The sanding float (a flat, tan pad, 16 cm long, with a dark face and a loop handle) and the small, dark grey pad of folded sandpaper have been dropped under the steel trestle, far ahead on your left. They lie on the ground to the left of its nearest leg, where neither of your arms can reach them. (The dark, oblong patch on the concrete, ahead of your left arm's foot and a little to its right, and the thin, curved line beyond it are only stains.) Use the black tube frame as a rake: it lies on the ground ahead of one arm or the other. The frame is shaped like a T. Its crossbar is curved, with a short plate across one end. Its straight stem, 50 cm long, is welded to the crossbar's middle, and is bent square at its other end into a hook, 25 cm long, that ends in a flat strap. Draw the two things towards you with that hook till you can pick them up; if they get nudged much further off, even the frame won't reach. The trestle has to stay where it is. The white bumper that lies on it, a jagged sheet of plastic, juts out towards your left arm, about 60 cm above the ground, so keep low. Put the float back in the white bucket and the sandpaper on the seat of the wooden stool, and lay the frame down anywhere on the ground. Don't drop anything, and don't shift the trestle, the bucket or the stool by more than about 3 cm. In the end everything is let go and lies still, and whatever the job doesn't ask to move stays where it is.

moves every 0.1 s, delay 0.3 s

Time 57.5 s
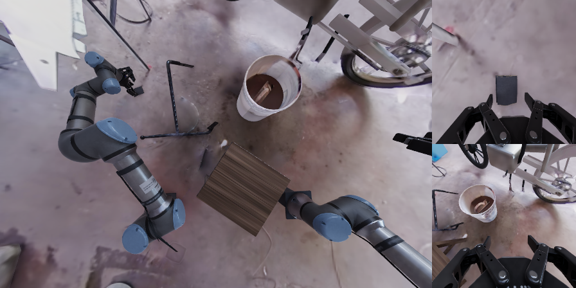C587 R642587259500589546600500502088 L353729364500600500541500409078

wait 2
L500500501
L500501501
L500502501
L500503501
L500504501
L500504501500499500500
L500503501
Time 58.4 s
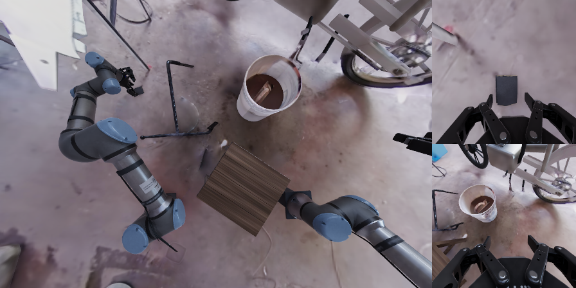C587 R642587259500589546600500502088 L353729364500600500541500409078

L500503501
L500503500
L499504500
L499504500
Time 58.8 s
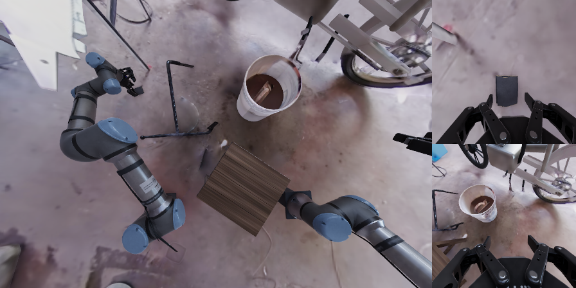C587 R642587259500589546600500502088 L353730364500600500541500409078

L499504501
L499504501
L499504501
L500504500
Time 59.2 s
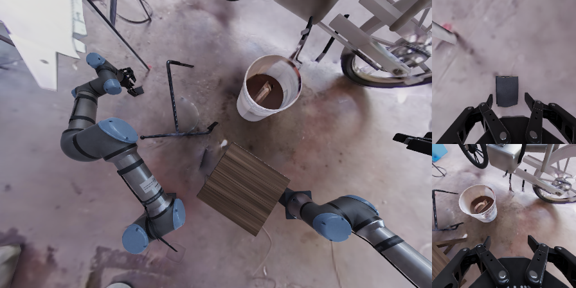C587 R642587259500589546600500502088 L353731364500600500542500409078

L500504500
L500504500
L499504500
L499504500
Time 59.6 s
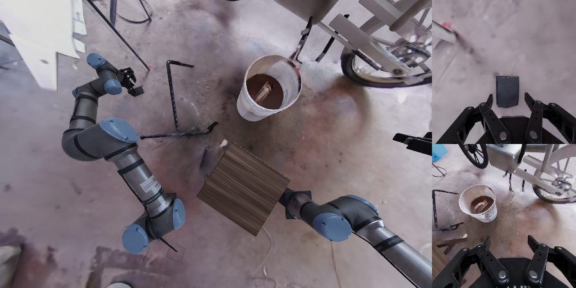C587 R642587259500589546600500502088 L353732365500600500542500409078

L499504500
L499505500
L500505501500499500500
L500504501
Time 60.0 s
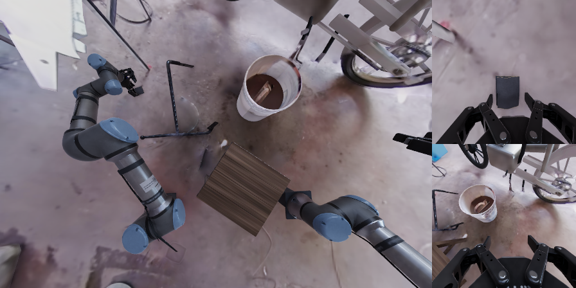C587 R642587259500589546600500502088 L352733365500600500542500409078

L500504501
L500504500
L500504500
L500504500
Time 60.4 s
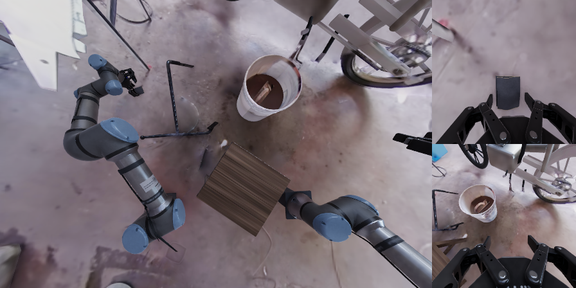C587 R642587259500589546600500502088 L352734365500600500542500409078

L500504500
L500504500
L500504500
L500504500
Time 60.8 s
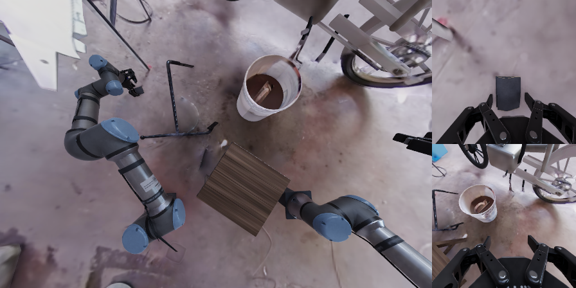C587 R642587259500589546600500502088 L352735365500600500542500409078

L500504500
L500504500
L500504500
L500504500
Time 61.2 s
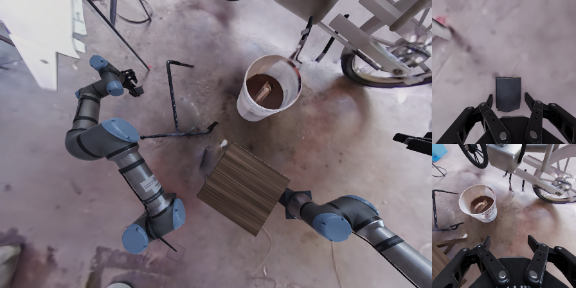C587 R642587259500589546600500502088 L352736365500600500542500409078

L500504500
L500504500
L500504500
L500505500
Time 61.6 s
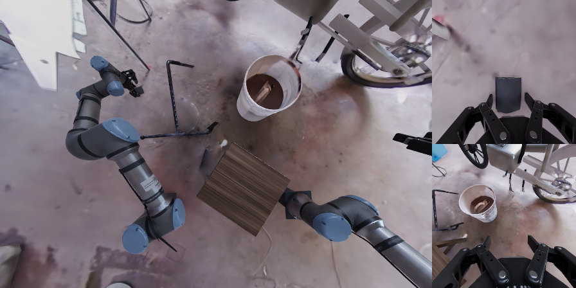C587 R642587259500589546600500502088 L352737365500600500542500409078

L500505500
L500505500
L500505500
L500505500
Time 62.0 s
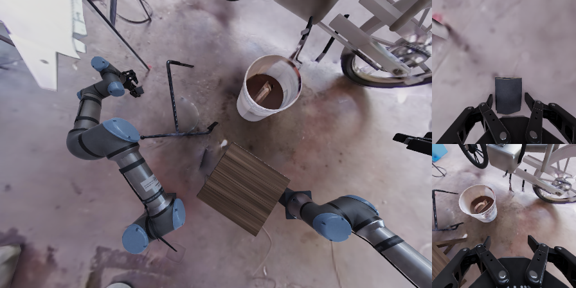C587 R642587259500589546600500502088 L352738365500600500542500409078

L500500500
hold
L500499499
L501498499
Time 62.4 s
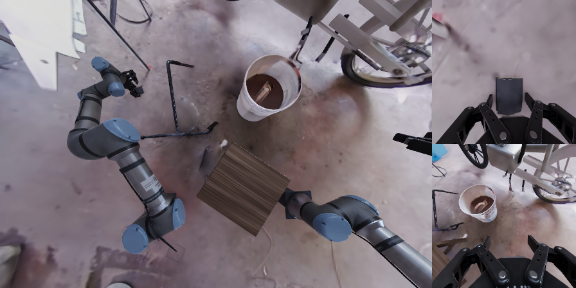C587 R642587259500589546600500502088 L352738365500600500542500409079

hold
L501496499
L500493500
L500493500
L500493500
L500495501
L500496500
L500497500
L500497500
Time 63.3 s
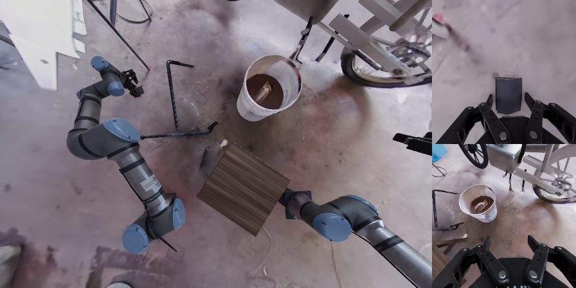C587 R642587259500589546600500502088 L352737365500600500542500409079

L500497500
L500497501
L500497501
L500498501
hold
L500498501
L500498501
hold
hold
L500498500
L500497500
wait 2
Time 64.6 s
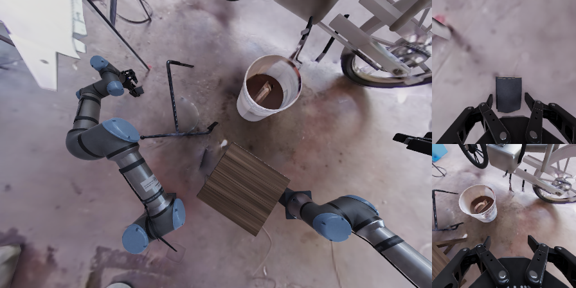C587 R642587259500589546600500502088 L352736365500600500543500409079

hold
L501502499
L501502499
L501502499
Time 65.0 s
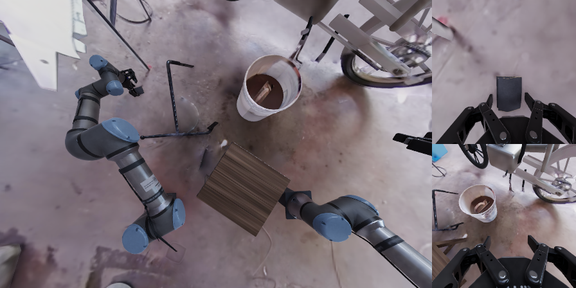C587 R642587259500589546600500502088 L352735365500600500543500409079

hold
hold
L500502500
L500503500
L500503500
L500503500
L500503500
L500503500
L500503500
L500503500
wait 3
L500500499500500500460
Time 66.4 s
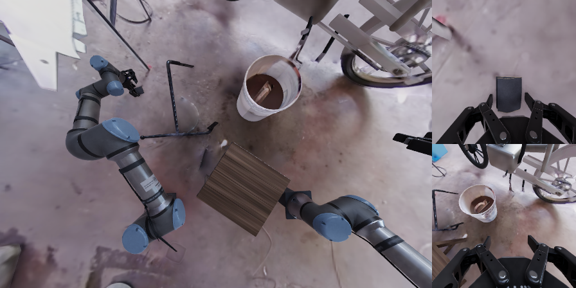C587 R642587259500589546600500502088 L352736365500600500542500409079

L500500499500500500460
L500500499500500500460
hold
L500499500500500500470
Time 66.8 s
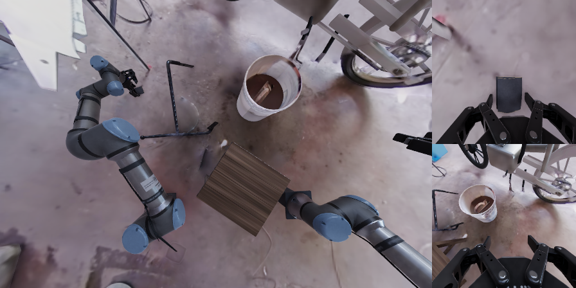C587 R642587259500589546600500502088 L352736365500600500542500409079

L500499500500500500476
L500498500500500500476
L500498500500500500476
hold
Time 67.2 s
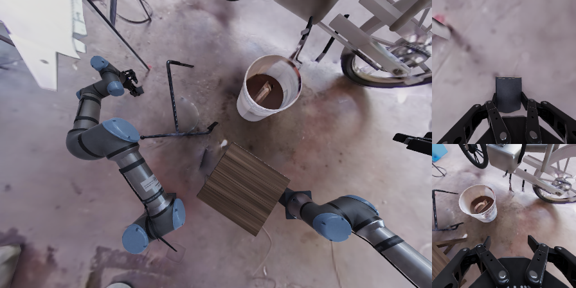C587 R642587259500589546600500502088 L352736365500600500542500409060

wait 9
L501495498
L501489497
L503473491
L504458486
L510448468
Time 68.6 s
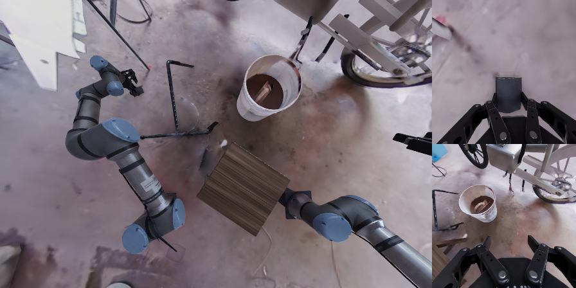C587 R642587259500589546600500502088 L352735365500600500542500409060

L516443452
L524448431
L531454415
L536461403
